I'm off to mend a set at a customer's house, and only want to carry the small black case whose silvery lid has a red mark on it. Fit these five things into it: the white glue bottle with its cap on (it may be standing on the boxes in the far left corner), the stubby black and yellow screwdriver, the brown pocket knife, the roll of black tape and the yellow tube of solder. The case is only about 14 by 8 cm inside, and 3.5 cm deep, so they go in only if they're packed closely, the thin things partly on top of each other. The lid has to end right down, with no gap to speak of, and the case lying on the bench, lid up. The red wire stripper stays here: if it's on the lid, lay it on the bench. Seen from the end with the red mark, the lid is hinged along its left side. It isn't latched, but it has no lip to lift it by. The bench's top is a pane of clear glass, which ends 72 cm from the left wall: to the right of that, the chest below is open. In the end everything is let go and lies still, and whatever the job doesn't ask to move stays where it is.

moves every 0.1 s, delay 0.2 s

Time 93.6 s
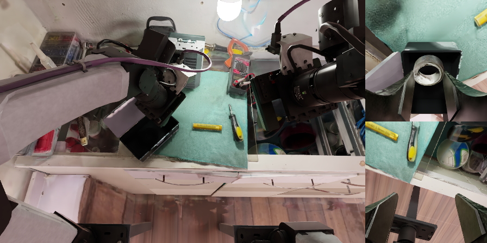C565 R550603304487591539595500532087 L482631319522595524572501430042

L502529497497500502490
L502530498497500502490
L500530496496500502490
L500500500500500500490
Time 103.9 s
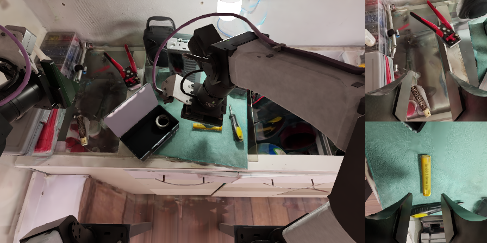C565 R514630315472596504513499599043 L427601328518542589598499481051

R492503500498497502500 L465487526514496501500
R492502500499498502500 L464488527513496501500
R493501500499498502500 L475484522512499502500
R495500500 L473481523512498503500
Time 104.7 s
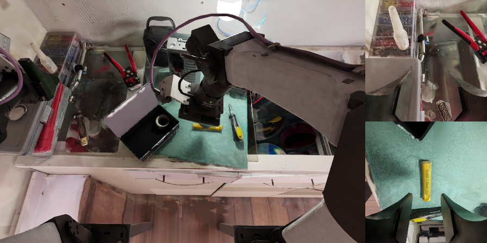C565 R512630315470595502510501599043 L407609338506535593600497495051

L481477519511500504500
L483478518510500504500
L485478516510500504500
L486478516509500504500
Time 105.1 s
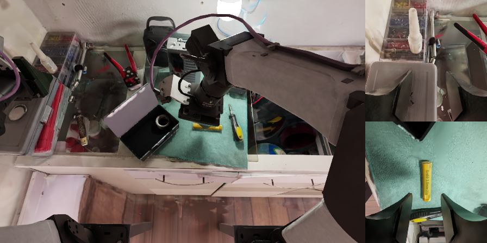C565 R512631315470595502510501599043 L400611341502534594600497498051

L486477515509500504500
L488477514509501503500
L489478513509501503500
L490481512508501503500
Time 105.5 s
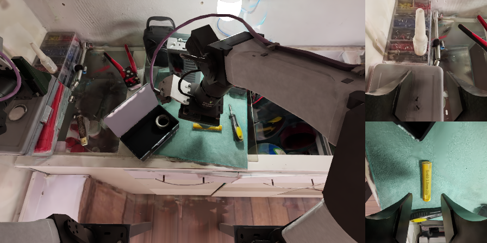C565 R512631315470595502510501599043 L398612343501533594600497500051

L491481512508501503500
L492479512508501503500
L493478511508501503500
L494478510508501503500
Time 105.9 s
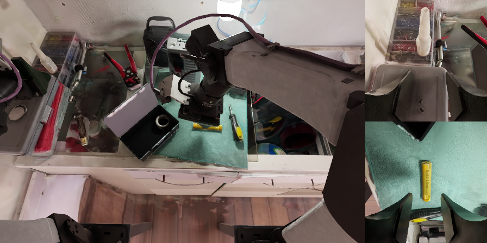C565 R512631315470595502510501599043 L397613343501532595600497500051

L494478510507501503500
L494479509507502503500
L495481508506502503500
L497487506505501502500
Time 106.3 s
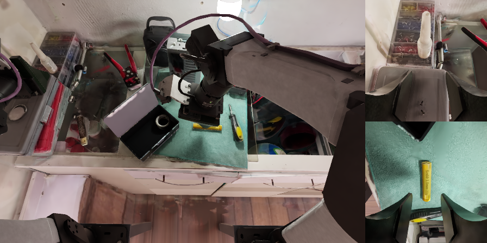C565 R512631315470595502510501599043 L396612344500530595600498500051

L500494503
L501499501
hold
hold
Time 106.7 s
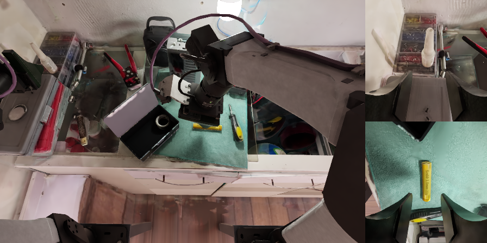C565 R512631315470595502510501599043 L395607346500525597600500500051

hold
R501504500
R501509500
R502517499
R503523498
R504526495
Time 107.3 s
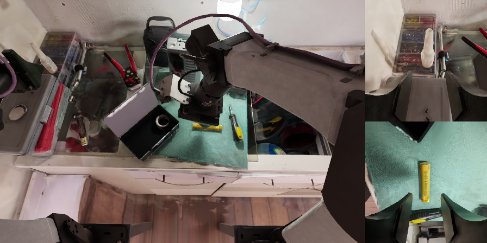C565 R511631316469595503510500599043 L395607346501525597600500499051

R505525494
R504521495
R504517496
R504516496
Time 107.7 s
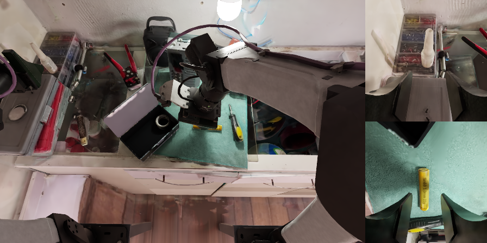C565 R511637316469595503510500599043 L395607346501525597600500499051

R505516494
R505514493
R505514493
R505514493
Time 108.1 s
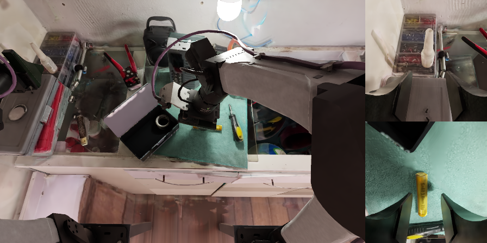C565 R511640317469595504510499599043 L395607346501525597600500499051

R506513492
R506511492497500499500
R506508492
R505507493
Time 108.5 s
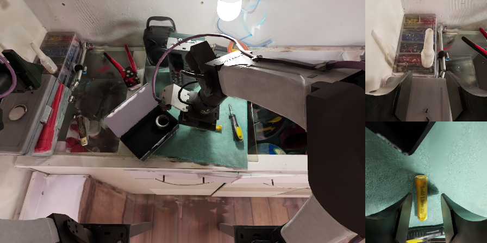C565 R511641317469595504510499599043 L395607346501525597600500499051

R505507492
R506507492
R505507493
R503504495
R501502498
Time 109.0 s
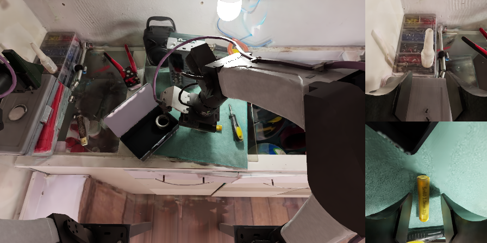C565 R511643316470595503510500599043 L395607346501525597600500499051

hold
hold
R500500499500501500465
R500500499500501500465
R501500498499501500479
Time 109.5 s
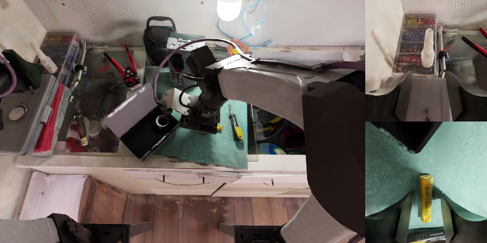C565 R512643315470595503510500600036 L395607346501525597600500499051

R501500497499501499492
R501500497499501499492
R501500497499501499492
R501496497
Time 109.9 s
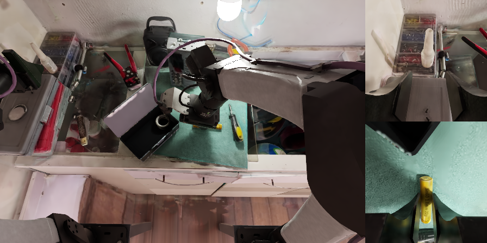C565 R511643316469595504509499600016 L395607346501525597600500499051

R502492497
R500482497499500499490
R498471496499498499490
R491456495499494500490
R481442499502490501490
R468437500504483503490
R462438495504478503490
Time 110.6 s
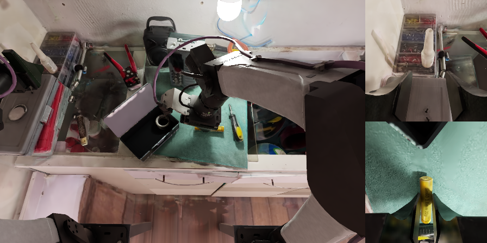C565 R512640313472596498508504600017 L395607346500525597600500499051

R461450489503475502490
R461460487502474501490
R462474486500473500490
R462485487499473500490
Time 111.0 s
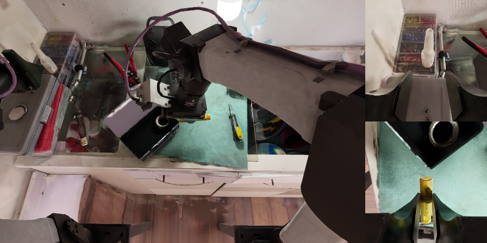C565 R500626313470595496488501599017 L395607346500525597600500500051

R462493487499473500490
R462495487499472500490
R460494489500472501490
R460494490501473501490
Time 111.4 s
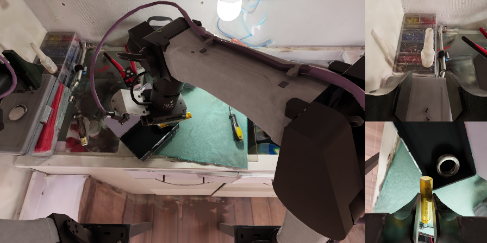C565 R487623309473595488463502593017 L395607346500525597600500500051

R472494492501480501490
R477496493500482501490
R480497494500484501490
R480498496501485501490
